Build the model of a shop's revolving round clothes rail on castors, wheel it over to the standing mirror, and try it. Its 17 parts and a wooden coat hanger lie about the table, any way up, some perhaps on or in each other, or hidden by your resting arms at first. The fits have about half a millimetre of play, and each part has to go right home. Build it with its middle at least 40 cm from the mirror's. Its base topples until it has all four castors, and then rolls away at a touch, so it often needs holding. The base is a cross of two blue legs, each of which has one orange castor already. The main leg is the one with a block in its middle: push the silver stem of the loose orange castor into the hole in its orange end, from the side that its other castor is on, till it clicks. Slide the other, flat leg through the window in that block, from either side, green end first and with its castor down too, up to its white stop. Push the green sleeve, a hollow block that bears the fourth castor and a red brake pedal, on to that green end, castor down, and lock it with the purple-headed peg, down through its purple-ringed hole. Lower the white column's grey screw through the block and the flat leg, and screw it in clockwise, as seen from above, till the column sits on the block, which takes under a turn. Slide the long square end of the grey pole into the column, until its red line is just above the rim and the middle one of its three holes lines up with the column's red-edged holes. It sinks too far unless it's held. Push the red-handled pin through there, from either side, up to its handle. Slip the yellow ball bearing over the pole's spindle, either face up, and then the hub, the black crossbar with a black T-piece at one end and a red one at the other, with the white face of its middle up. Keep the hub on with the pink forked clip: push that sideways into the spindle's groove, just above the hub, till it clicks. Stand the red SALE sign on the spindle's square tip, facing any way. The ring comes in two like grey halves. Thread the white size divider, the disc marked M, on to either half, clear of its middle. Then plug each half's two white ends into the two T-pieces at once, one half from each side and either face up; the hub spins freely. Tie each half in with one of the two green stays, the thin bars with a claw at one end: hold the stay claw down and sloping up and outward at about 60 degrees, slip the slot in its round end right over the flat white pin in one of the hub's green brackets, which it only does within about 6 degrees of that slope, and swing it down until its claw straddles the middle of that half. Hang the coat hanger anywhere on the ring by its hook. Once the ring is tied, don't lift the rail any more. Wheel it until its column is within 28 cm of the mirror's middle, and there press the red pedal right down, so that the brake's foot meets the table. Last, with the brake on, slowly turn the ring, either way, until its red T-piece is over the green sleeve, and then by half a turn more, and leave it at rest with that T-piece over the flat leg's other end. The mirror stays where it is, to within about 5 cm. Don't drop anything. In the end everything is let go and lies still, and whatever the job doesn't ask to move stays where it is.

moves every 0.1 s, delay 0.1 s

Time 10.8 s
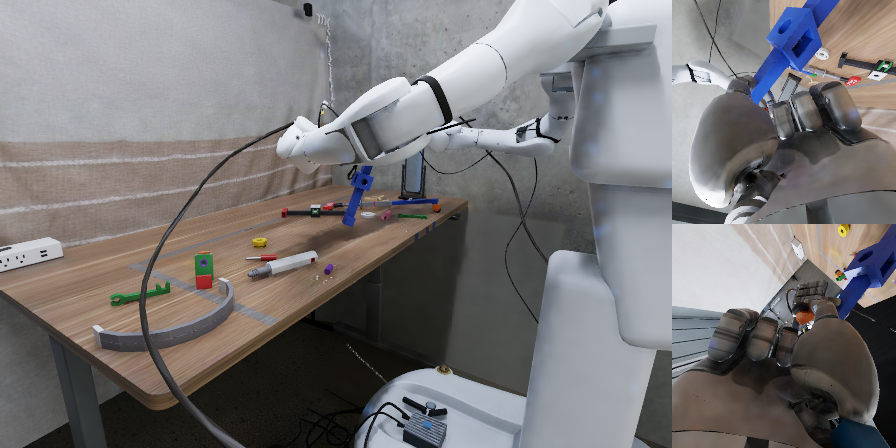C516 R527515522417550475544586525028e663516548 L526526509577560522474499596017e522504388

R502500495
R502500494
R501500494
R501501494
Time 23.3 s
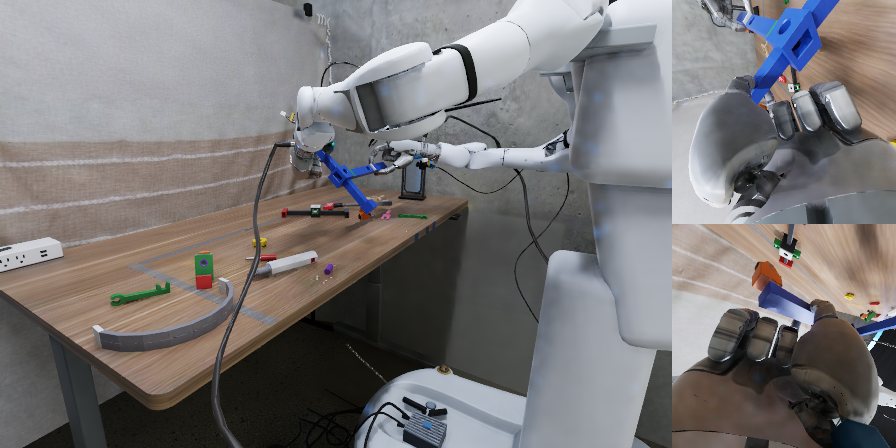C516 R534541553427568497567570474025e678525530 L494528514567521571441573535017e523496373

hold
hold
hold
R500498500
R500498500501500501490
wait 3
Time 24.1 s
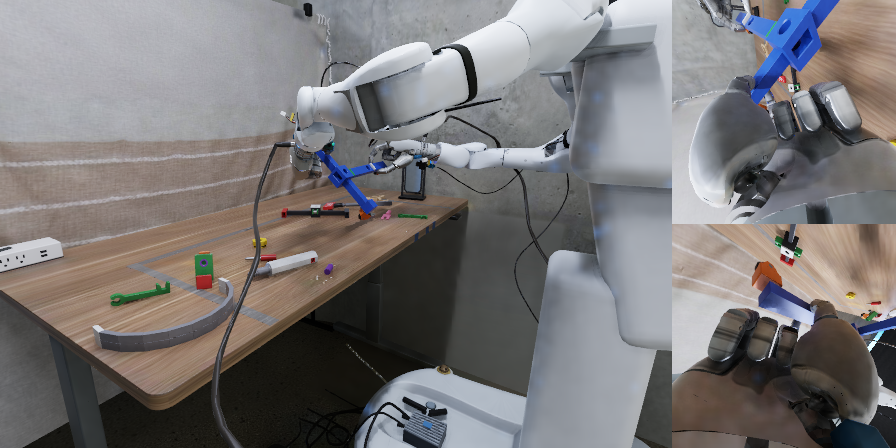C516 R534540554426568498566571475025e678525530 L494528514567521571441573535017e523496373

hold
R499500498
R497499495
R496500494
R496500493
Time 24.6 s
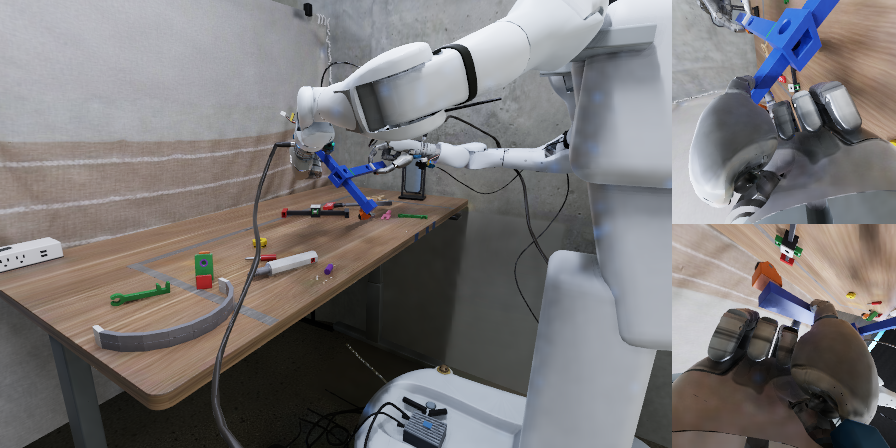C516 R534540553426568498566571475025e678526529 L494528514567521571441573535017e523496373

R496500493
R496500493
R496500492
R495499491 L503499501
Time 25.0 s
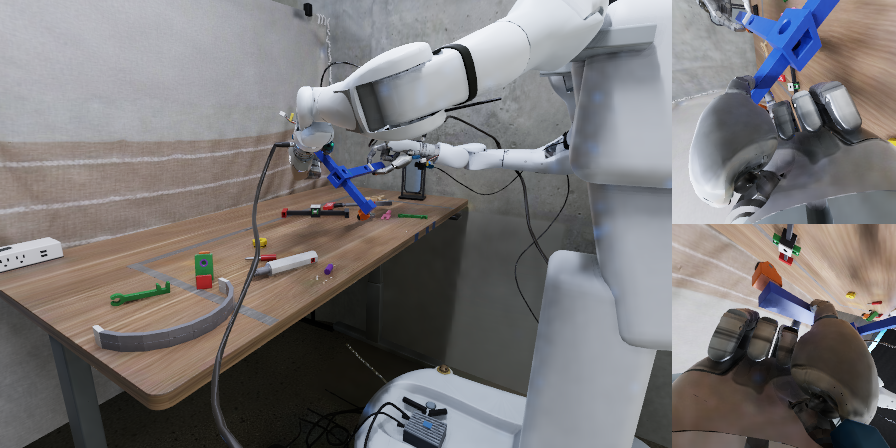C516 R532540551426568499566571474025e677527529 L493528514567521571440572534017e523496373

R500500500500500500490 L504499501
R500500500 L504500501
L504500501
L503500501
